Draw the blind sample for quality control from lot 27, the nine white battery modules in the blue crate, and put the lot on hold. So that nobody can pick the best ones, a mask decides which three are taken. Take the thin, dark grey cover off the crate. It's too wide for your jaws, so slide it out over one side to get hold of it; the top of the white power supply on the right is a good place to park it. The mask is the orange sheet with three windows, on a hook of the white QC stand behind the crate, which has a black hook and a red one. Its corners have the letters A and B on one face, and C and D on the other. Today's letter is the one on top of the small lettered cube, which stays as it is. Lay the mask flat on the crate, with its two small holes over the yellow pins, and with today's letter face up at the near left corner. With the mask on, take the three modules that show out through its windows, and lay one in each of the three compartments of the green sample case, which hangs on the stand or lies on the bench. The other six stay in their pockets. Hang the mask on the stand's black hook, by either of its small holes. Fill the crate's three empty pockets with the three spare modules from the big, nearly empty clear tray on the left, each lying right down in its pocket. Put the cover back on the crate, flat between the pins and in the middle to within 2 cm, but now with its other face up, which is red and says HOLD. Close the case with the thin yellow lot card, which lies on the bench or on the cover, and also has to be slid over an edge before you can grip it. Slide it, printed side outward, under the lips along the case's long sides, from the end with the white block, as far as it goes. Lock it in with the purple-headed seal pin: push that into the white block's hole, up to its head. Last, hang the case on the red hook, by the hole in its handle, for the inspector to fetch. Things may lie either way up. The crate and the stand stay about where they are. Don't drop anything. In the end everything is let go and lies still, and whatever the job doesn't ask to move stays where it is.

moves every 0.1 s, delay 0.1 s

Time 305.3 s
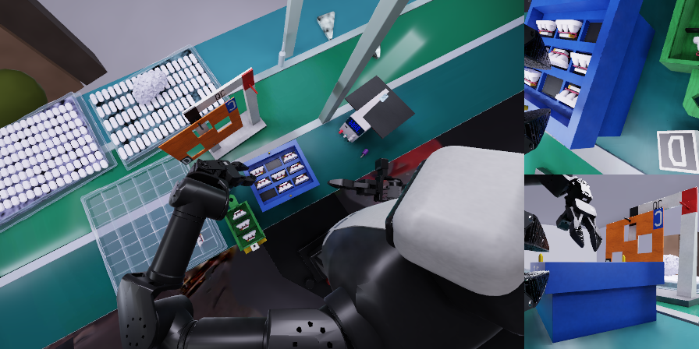C579 R567703283401500516500600500020e676640236 L492694290552583520438520576041e452618197

hold
L457522493501492507500e500499485
L360564459500478525500e502493454
L378555457498481521500e502493460
L354552412493481527500e504485454
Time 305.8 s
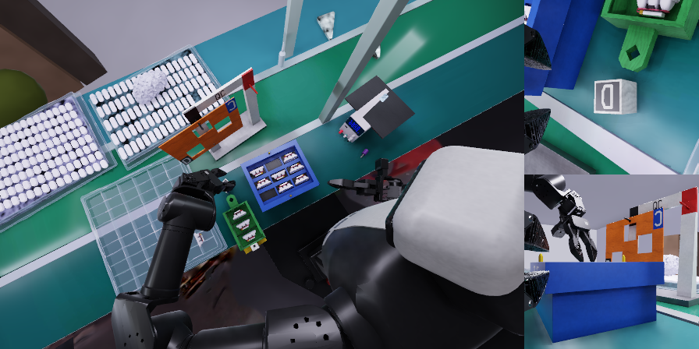C579 R567703283401500516500600500020e676640236 L462708283531591528424506565041e452616189

L410527446497491519500e503490472
L404523425492489519500e503486473
L462507471498498509500e502494489
L477505478497497504500
